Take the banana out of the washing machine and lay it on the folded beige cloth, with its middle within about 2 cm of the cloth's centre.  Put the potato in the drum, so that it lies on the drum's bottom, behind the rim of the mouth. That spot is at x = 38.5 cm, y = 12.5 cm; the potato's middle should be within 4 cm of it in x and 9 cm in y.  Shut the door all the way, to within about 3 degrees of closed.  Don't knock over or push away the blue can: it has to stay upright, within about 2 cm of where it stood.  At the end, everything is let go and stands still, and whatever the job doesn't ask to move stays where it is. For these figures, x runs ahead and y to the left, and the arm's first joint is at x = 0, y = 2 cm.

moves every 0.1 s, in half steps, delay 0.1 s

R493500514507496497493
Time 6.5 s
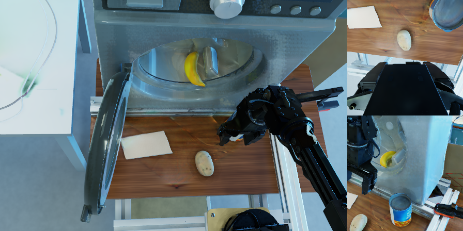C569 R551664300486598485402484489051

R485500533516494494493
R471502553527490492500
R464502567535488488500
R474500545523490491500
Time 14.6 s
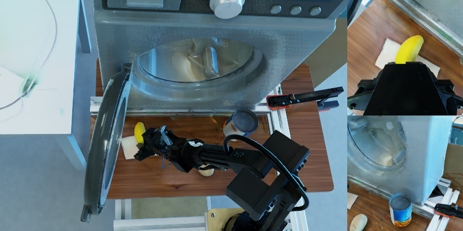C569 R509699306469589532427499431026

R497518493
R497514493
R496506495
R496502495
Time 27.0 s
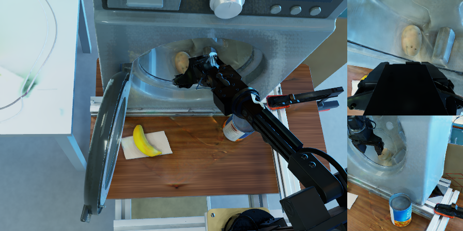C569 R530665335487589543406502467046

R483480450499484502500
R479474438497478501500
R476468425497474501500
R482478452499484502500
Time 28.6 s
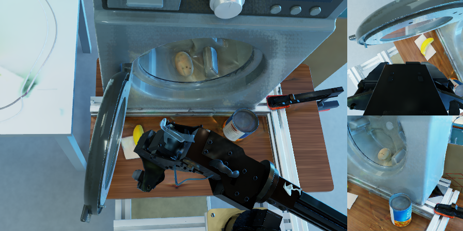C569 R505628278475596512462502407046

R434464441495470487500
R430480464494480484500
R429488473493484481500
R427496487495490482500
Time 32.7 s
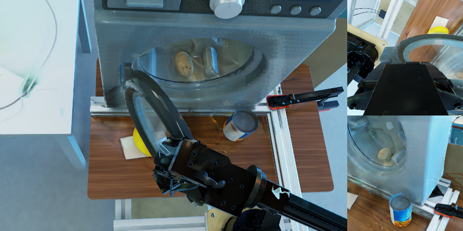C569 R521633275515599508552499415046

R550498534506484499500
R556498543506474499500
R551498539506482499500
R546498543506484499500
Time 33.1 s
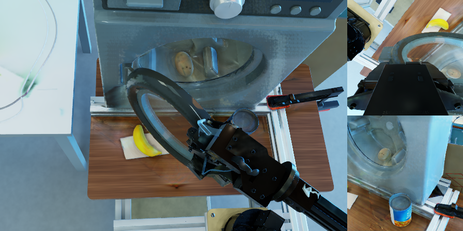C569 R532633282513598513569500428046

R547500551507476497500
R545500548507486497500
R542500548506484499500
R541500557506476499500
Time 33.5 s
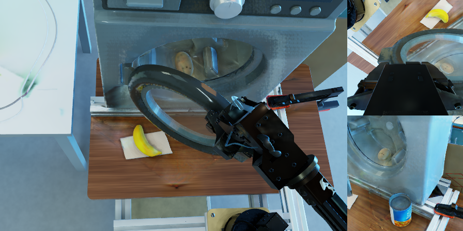C569 R541633292510598519582503443046

R535502548506486499500
R530500552504484501500
R527502564503474499500
R522504556502484501500
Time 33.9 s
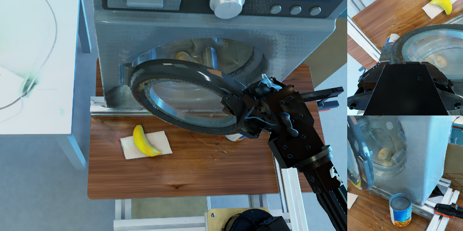C569 R547633301508596525590504457046

R515502549502488501500
R510500546502484501500
R509502544502486501500
R506504538502490501500
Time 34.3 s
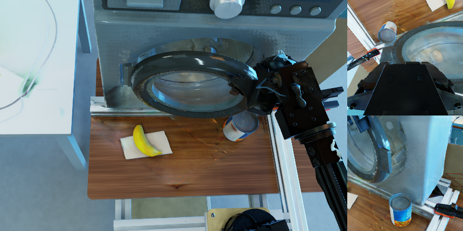C569 R551633312504596528596504472046

R504502529501492503500
R503502524499494502500
R503502521502496501500
R501502520502494501500
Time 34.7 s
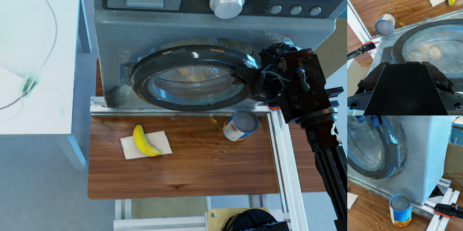C569 R552634317501596529598505479046

R499502519
R501500520499496502500
R501500520499494502500
R500502514
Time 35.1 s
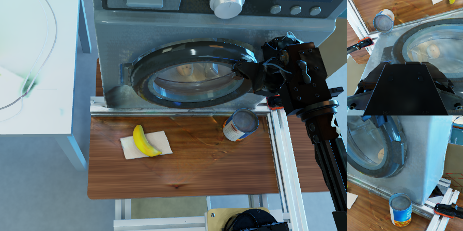C569 R553634320500596529599505484046

R498502511
R498500511
R498502511
R498502511
R498500511
R499502509
R499502509
R498494499
R499484487
R500474471
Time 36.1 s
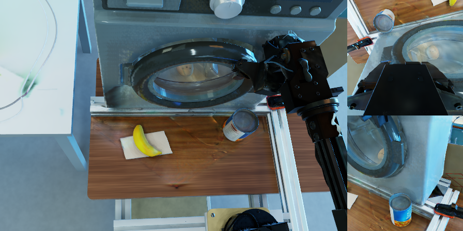C569 R553634320499596528599505486046

R500464457
R499466458
R498472467
R499484480
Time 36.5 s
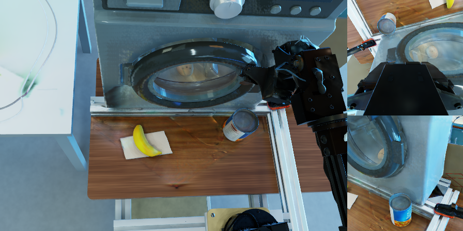C569 R554628315499596529598506483046

R498492489
R498498492
R498498492
R497498493
R497498493
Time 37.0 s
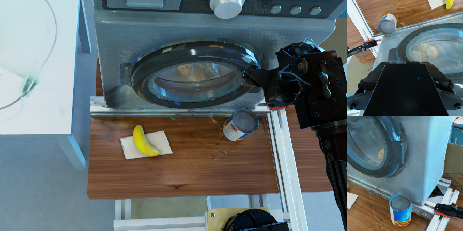C569 R554627313499595530598506483046

R499500494
R498500496
hold
hold
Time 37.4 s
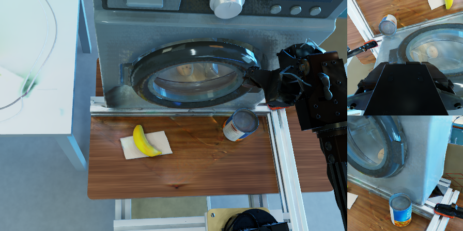C569 R554626313499595530598506482046

hold
hold
hold
hold
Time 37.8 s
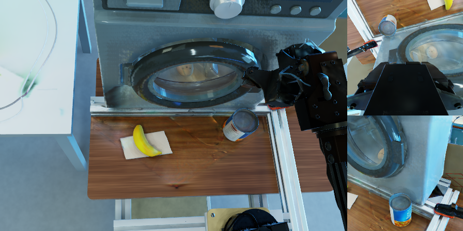C569 R554626313499596530598506483046

hold
hold
hold
hold
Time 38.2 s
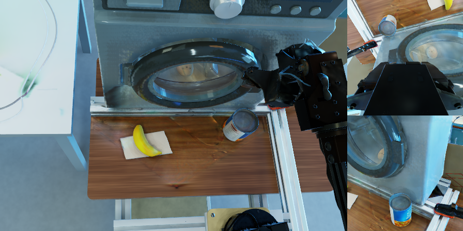C569 R554626313499596530598506483046

hold
hold
hold
hold
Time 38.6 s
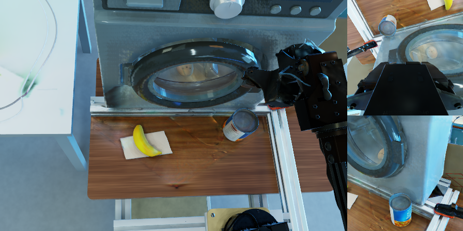C569 R554626313499596530598506483046

done
